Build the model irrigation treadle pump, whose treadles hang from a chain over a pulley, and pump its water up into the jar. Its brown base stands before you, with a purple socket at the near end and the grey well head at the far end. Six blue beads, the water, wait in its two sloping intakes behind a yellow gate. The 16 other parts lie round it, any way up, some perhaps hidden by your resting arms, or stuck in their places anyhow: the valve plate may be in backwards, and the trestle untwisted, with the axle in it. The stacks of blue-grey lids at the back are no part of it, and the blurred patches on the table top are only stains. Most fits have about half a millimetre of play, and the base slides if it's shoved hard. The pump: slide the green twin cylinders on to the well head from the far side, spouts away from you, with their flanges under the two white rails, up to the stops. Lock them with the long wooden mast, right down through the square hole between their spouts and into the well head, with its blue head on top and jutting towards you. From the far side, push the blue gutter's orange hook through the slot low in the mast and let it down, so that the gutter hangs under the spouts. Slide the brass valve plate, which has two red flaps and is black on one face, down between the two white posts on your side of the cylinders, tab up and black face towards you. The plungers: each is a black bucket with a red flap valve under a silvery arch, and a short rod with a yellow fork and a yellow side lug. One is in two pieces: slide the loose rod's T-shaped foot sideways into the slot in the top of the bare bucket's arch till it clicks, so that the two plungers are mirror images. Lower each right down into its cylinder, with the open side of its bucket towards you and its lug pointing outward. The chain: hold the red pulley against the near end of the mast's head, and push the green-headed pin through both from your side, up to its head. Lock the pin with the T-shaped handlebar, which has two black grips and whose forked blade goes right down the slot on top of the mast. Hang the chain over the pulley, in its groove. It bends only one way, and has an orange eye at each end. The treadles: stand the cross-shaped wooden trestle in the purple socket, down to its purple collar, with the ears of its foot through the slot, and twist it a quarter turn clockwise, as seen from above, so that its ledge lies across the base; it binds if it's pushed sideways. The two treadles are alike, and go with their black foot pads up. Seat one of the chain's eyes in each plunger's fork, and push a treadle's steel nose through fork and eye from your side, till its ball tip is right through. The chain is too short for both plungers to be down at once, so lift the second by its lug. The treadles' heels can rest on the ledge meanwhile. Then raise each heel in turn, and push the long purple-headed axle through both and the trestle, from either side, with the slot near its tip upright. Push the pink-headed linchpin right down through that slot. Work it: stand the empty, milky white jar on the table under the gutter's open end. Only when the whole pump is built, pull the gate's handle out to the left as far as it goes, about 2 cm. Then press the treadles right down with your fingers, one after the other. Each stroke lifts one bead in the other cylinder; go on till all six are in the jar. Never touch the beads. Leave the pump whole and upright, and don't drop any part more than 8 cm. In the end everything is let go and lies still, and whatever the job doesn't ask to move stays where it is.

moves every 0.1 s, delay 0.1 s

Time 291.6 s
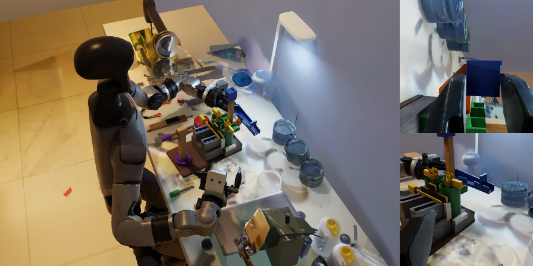C548 R518711413532502595595500468069e456714365 L531731486585506447503400494022e457723493

L502494499
L502494499
L502494499
L502494499
L502495499
L501497500
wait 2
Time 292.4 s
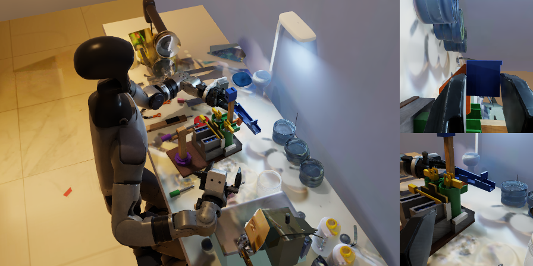C548 R517711413532502595595500468069e456714365 L531730486585505447502400494022e458723493

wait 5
L499500498
L497500497500501500490
L495500496
L494501495500502501490
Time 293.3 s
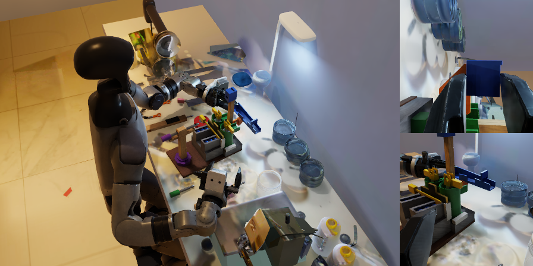C548 R517711413532502595595500468069e456714365 L531730486584504446502400495022e458723493

L495500496
L496500497
L497500497
L498500498
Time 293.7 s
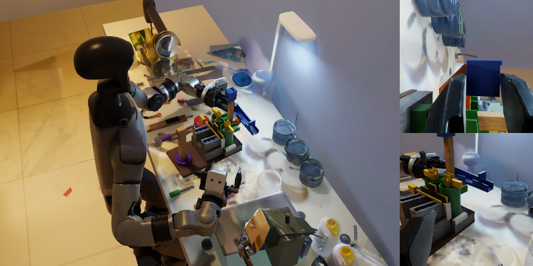C548 R517711413532502595595500468069e456714365 L529730485584505445502400495022e457724492

L498501498
L498503497
L498504497
L498505498
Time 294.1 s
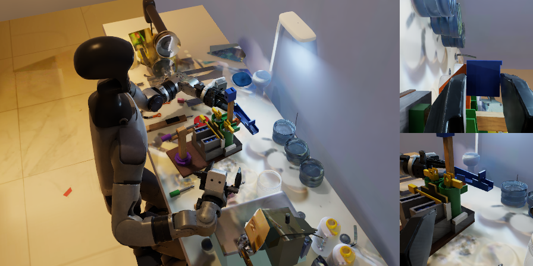C548 R517711413532502595595500468069e456714365 L529729485584504446502400495022e457725492

L498504498e495501503
L497504498
L498502498
L498502497
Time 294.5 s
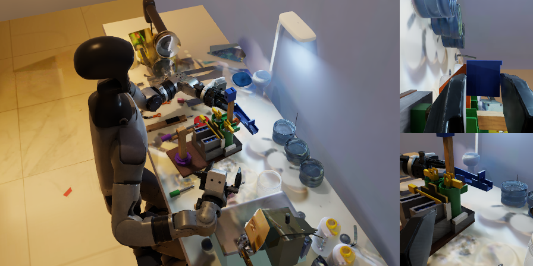C548 R517711413532502595595500468069e456714365 L529729485584504446502400495022e456725492

L498502497
L498502497
L498502497
L498502497
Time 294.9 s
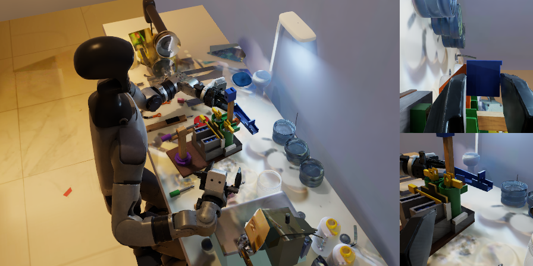C548 R517711413532502595595500468069e456714365 L529729485584505446502400495022e456725492

L498502497
L498502497
L498502497
L498502497
L498502497
L497502496
L496502495
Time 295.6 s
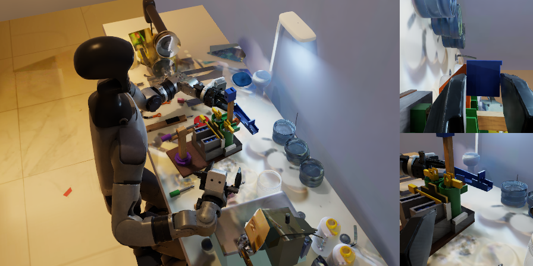C548 R517711413532502595595500468069e456714365 L529729485584505447502400495022e455725492

L500500500500500500490
hold
hold
hold
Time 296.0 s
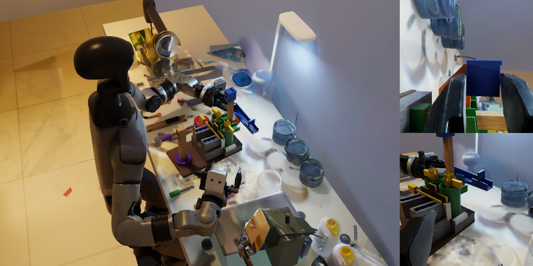C548 R517711413532502595595500468069e456714365 L529729485585504447502400495022e455725492

hold
hold
L501502499
L502503500
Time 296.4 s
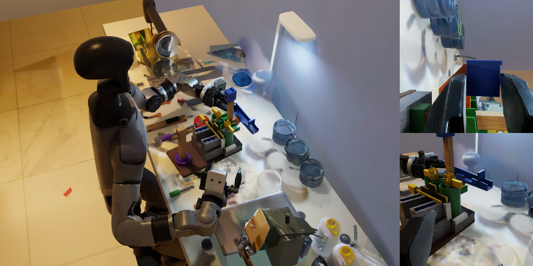C548 R517711413532502595595500468069e456714365 L529729485585504447502400495022e455725492

L503503500501501501490
L503504500
L502504500
L502502502
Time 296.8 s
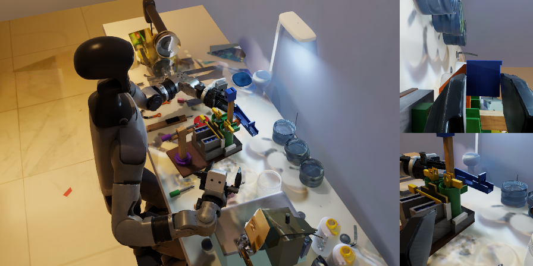C548 R517711413532502595595500468069e456714365 L529730484583505445502400494022e456724493

L502500503
L502500503
L502500503
L502500503
L502500503
L502500503
L502500502
L502500502
L502500502
L502500502
L501500502
L501500502
L501500502
L501500502
L501500502
L502500502
L501500502
L501500502
L501500502
L501500502
L501500502
L501500502
L501500502
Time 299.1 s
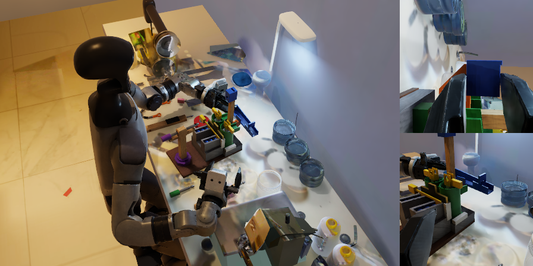C548 R517711413532502595595500468069e456714365 L529730484583505445503400494022e456724493

L501499502
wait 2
L499499500
L497499500
L497498500
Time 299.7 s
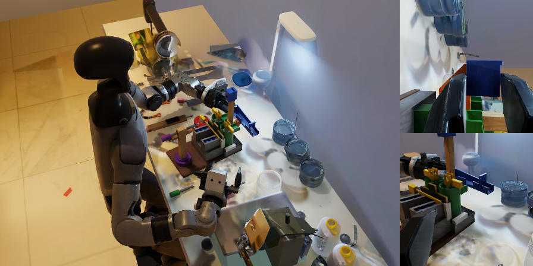C548 R517711413532502595595500468069e456714365 L530731484584506445503400494022e456724493

L497497499
L498498498
L498498497
L499500497
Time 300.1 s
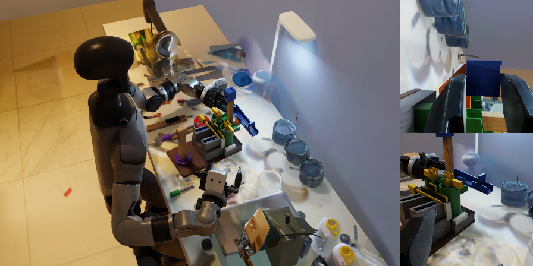C548 R517711413532502595595500468069e456714365 L529730485584506446503400494022e456725492

L499501498
L499502499
L498503500
L498502501
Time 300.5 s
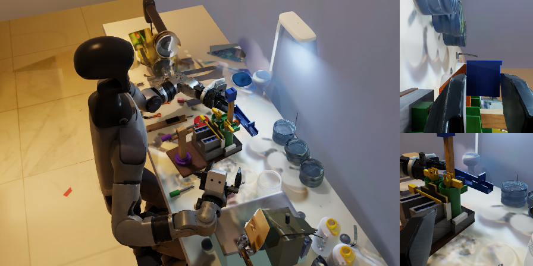C548 R517711413532502595595500468069e456714365 L529730484584505446502400494022e455725492

L497501501
L498500500
L499498499
L499498500
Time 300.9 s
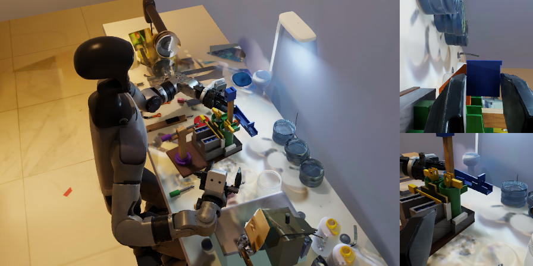C548 R517711413532502595595500468069e456714365 L529730484584506446503400494022e455725492

L499498501
L499500501
L499501501
L499503500
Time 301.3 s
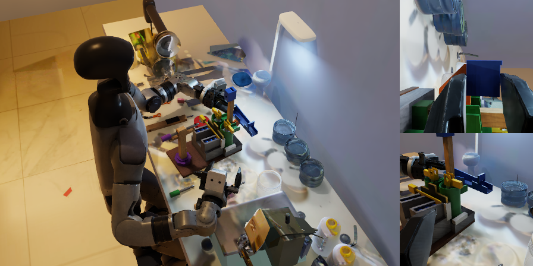C548 R517711413532502595595500468069e456714365 L529730484584505446503400494022e455725492

L500504499
L500502499
L500500499
hold
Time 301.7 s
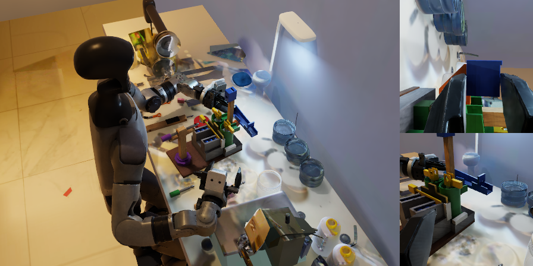C548 R517711413532502595595500468069e456714365 L529731484584505446502400494022e455725492

hold
hold
hold
L499499499
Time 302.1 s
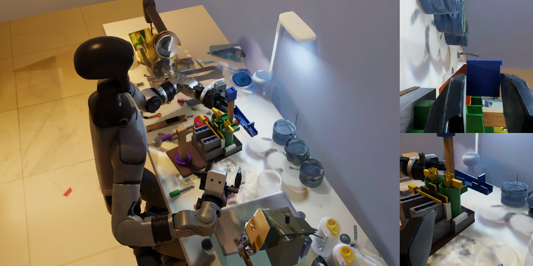C548 R517711413532502595595500468069e456714365 L529731484584506446503400494022e455725492

L498499499
L497500499
L496500499
L497500499
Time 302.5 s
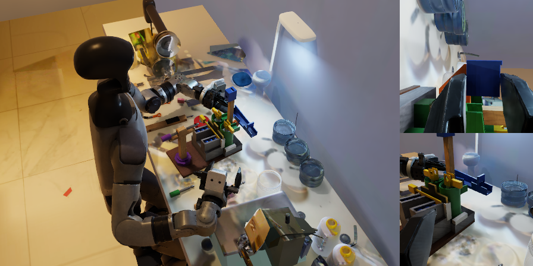C548 R517711413532502595595500468069e456714365 L528731484584506446503400494022e455726491

hold
hold
hold
L498500500500499501490
L497500499500497500490
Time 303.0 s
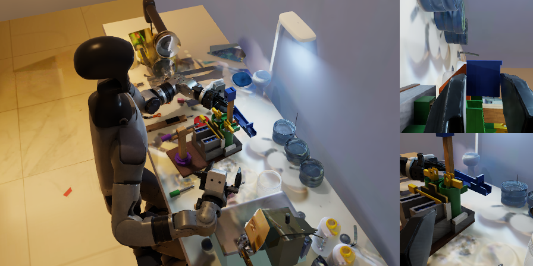C548 R517711413532502595595500468069e456714365 L528731483584506446503400494022e454726491

L497499499500499500490
L498499499
L498500498500503500490
L499500499
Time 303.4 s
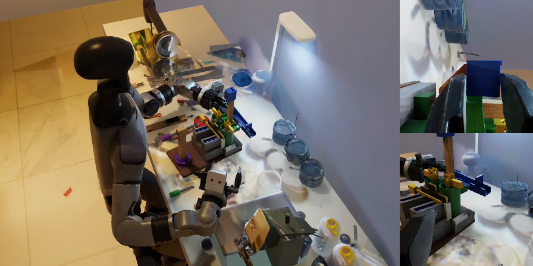C548 R517711413532502595595500468069e456714365 L527730483584506447503400494022e453728490

L498501498
L497501499501499501490
L497501499
hold
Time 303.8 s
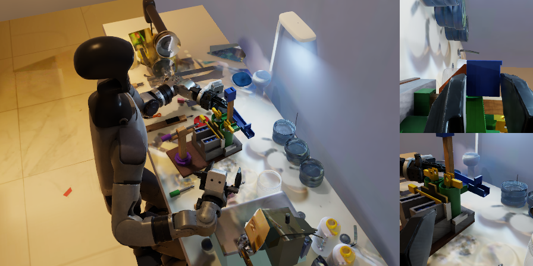C548 R517711413532502595595500468069e456714365 L526731482584506446503400494022e453728490

hold
hold
L499500500
L498500499500498500490
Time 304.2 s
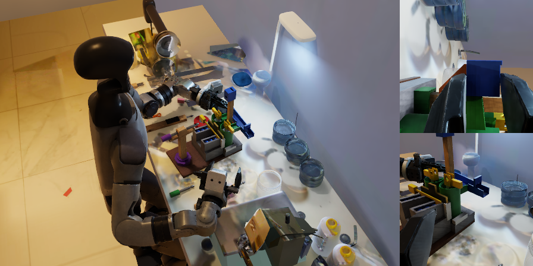C548 R517711413532502595595500468069e456714365 L525730482584506446503400494022e453728489

L498500499500499500490
L499500499500501500490
L499500499500503500490
L499500498500504500490
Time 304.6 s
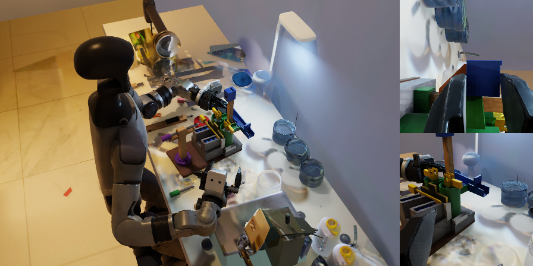C548 R517711413532502595595500468069e456714365 L525730482585506447504400494022e452729488

L498500498501502500490
L497501498501500500490
L498500498
L498500498
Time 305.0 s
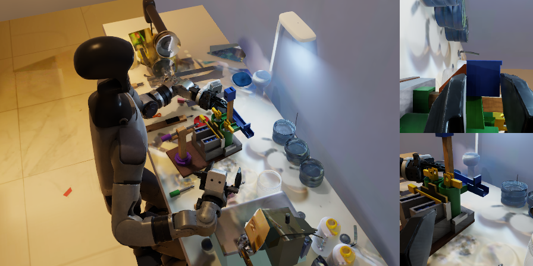C548 R517711413532502595595500468069e456714365 L525730482585506447503400494022e452729489

L498501498
L498501498
L498501498
L498501498
L498501498
L498501498
L498502498
L499504499
L499506499
